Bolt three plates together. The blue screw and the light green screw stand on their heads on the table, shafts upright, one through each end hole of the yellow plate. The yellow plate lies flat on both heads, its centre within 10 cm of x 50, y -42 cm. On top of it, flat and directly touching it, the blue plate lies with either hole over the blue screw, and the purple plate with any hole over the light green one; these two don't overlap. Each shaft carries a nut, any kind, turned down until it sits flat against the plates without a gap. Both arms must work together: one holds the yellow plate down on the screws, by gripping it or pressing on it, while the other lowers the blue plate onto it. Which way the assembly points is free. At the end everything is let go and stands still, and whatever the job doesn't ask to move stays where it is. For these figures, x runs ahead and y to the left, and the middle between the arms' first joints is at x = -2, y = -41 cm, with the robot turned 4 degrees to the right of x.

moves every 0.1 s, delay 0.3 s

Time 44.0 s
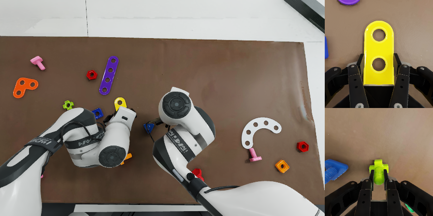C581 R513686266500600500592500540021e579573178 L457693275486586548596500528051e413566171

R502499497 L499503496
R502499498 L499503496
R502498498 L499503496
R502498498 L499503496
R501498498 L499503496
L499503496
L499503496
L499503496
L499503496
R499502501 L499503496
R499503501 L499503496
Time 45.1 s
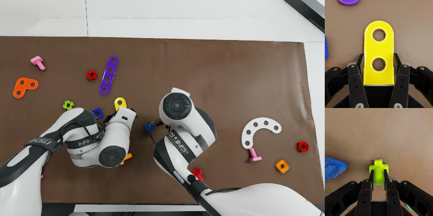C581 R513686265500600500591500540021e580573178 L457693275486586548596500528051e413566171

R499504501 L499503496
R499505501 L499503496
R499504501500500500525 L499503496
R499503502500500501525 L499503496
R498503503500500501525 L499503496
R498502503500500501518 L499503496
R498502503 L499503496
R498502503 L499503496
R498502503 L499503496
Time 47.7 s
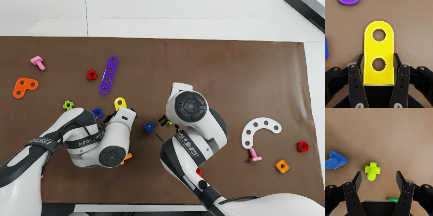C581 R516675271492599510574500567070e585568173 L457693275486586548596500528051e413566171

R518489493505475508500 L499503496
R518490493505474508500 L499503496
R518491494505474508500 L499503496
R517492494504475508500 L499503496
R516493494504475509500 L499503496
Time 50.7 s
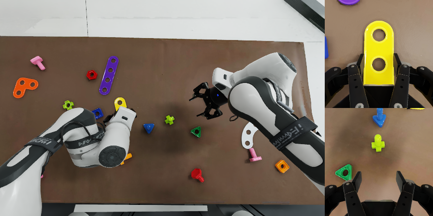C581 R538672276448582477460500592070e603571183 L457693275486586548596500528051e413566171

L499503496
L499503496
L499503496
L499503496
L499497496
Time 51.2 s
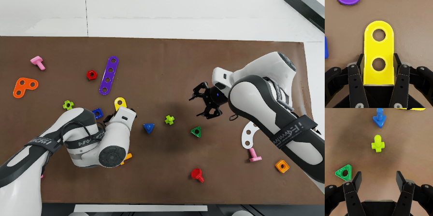C581 R537672276448582477460500591070e603572184 L457693275486586548596500528051e413566171

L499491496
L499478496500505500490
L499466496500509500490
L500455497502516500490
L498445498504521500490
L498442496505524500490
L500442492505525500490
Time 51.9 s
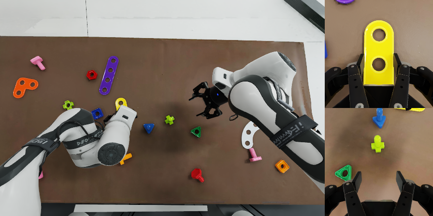C581 R537672276448582477460500592070e603572184 L459691275489589545598501521051e412565169

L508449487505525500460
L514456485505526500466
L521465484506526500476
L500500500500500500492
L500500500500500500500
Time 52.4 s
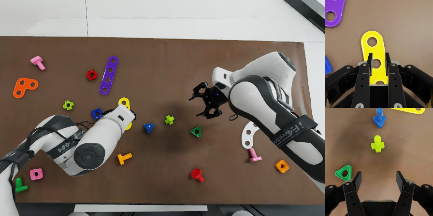C581 R537672276448582477460500592070e603572184 L466677274508589545599499486004e411562162

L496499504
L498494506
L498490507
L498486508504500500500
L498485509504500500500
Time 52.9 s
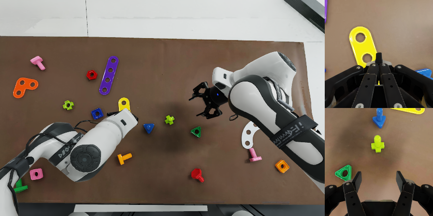C581 R537672276448582477460500592070e603572184 L467680271509590542598498482000e411561161

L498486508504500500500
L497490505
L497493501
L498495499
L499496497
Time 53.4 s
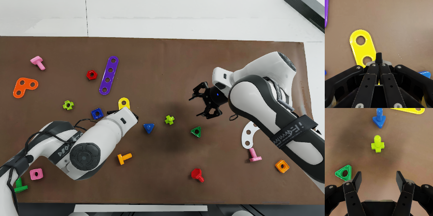C581 R537672276448582477460500592070e603572184 L467678274510589544598498482000e411562161

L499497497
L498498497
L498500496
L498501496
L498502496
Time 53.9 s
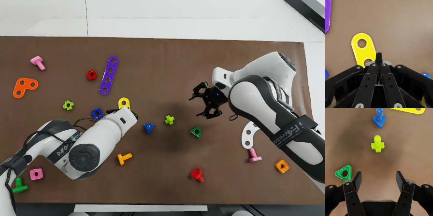C581 R537672276448582477460500592070e603572184 L467676274510588546598499482000e411561161

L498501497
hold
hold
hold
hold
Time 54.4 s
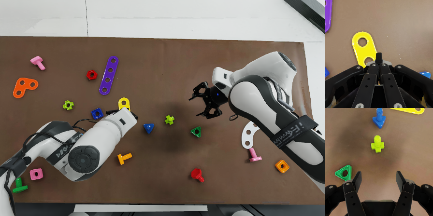C581 R537672276448582477460500592070e603572183 L467677273509589545598499482000e410561160

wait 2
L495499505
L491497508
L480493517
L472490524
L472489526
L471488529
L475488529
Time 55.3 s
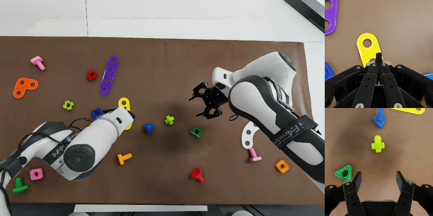C581 R537672276448582477460500592070e603572183 L462675276509588546599499483000e410561160

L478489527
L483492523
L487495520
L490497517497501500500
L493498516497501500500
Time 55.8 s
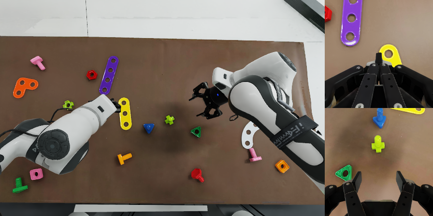C581 R537672276448582477460500592070e603571183 L449670285509588548599499483000e407561160

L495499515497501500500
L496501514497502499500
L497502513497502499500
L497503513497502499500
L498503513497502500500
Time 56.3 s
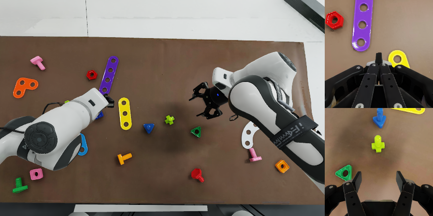C581 R537672276448582477460500592070e603571183 L445668288508587548599500484000e407561160

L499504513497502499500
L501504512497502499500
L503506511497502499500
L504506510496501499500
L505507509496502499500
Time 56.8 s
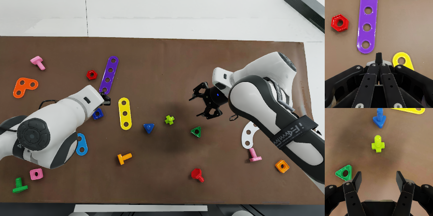C581 R537672276448582477460500592070e603571183 L442667290508587548599500483000e406561160

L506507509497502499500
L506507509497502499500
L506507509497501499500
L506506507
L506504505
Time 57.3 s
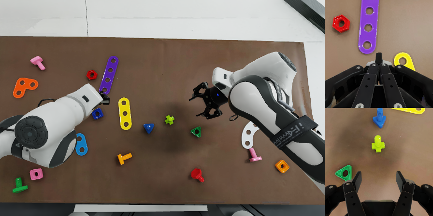C581 R537672276448582477460500592070e603571183 L442667291508588546599500483000e406561162

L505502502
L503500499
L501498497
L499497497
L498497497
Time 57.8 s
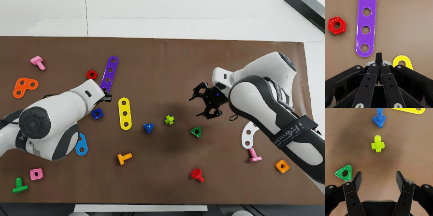C581 R537672276448582477460500592070e603571183 L444669293510589545598498482000e406562165

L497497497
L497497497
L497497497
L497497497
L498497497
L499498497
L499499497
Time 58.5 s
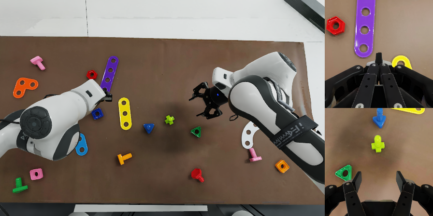C581 R537672276448582477460500592070e603571183 L444669293510589545598498482000e406562165

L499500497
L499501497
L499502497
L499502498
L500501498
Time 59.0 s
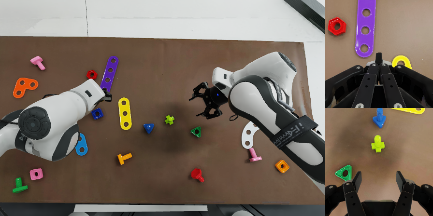C581 R537672276448582477460500592070e603571183 L444668293509589545598499482000e406562164

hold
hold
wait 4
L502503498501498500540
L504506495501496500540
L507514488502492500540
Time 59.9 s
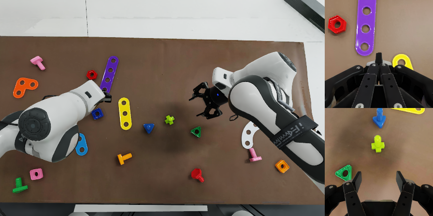C581 R537672276448582477460500592070e603571183 L443668292509589545598499482000e406562164

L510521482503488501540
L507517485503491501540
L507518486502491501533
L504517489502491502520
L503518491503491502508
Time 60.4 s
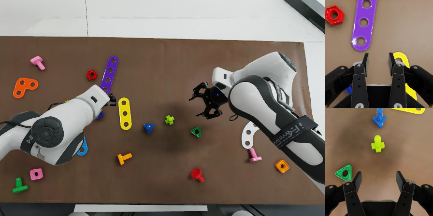C581 R537672276448582477460500592070e603571183 L447674287505589546600498494049e407562164

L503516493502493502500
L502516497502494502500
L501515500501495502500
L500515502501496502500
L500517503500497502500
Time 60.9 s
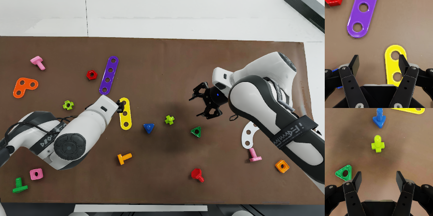C581 R537672276448582477460500592070e603571183 L449679282499587548600498506070e408562164

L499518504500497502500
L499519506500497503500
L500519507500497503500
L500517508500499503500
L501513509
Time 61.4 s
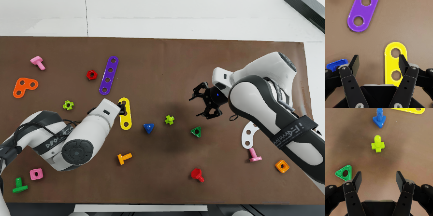C581 R537672276448582477460500592070e603571183 L449681280496587549599498513070e409562164

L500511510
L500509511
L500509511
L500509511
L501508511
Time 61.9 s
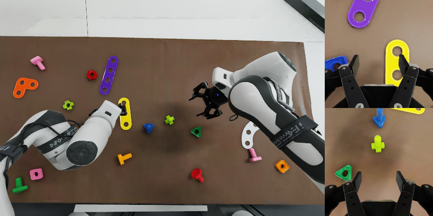C581 R537672276448582477460500592070e603571183 L449683280494587549599498515070e410563165

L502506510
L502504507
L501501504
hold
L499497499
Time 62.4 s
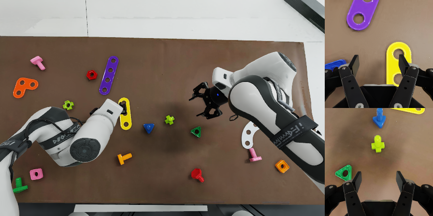C581 R537672276448582477460500592070e603571183 L449686282493587549599500513070e410564168

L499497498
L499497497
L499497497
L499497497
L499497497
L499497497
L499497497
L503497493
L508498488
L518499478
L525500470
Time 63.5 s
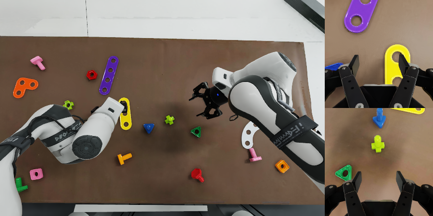C581 R537672276448582477460500592070e603571183 L450686283493587549599500513070e410564169

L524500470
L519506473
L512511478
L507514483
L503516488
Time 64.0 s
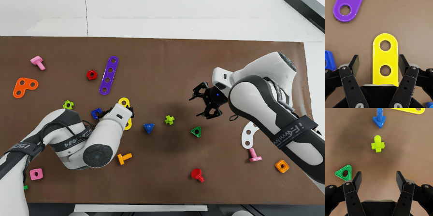C581 R537672276448582477460500592070e603571183 L459686276493586550599500513070e412564167

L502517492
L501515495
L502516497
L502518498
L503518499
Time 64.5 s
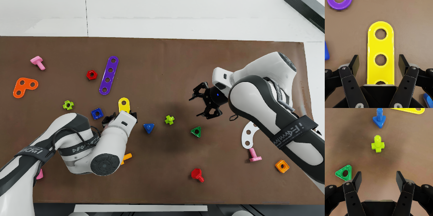C581 R537672276448582477460500592070e603571183 L460689272492586551599501514070e413564166

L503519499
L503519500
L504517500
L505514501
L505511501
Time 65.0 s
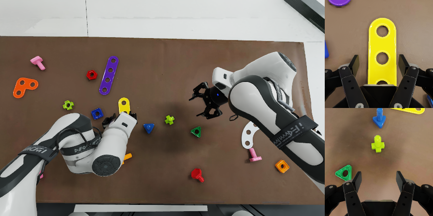C581 R537672276448582477460500592070e603571183 L459691272491586551599501514070e413564167

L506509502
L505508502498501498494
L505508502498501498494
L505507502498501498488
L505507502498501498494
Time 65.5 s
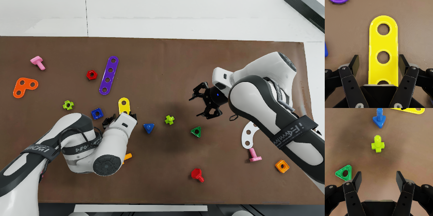C581 R537672276448582477460500592070e603571183 L459692271491586550599502514067e413564167

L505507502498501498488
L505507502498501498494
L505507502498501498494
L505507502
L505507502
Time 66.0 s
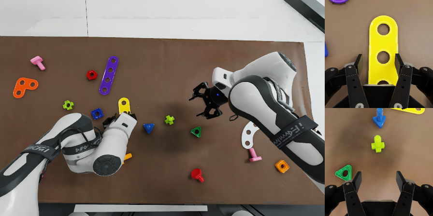C581 R537672276448582477460500592070e603571183 L459692271491586550599502514052e413564167

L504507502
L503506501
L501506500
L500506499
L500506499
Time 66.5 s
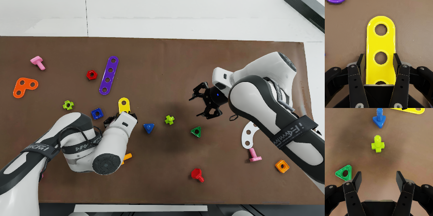C581 R537672276448582477460500592070e603571183 L460692272493586550599500514052e413565168

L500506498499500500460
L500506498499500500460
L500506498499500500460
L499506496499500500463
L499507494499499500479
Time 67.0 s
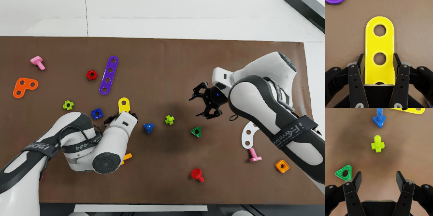C581 R537672276448582477460500592070e603571183 L460692273493586550599500514037e413565168

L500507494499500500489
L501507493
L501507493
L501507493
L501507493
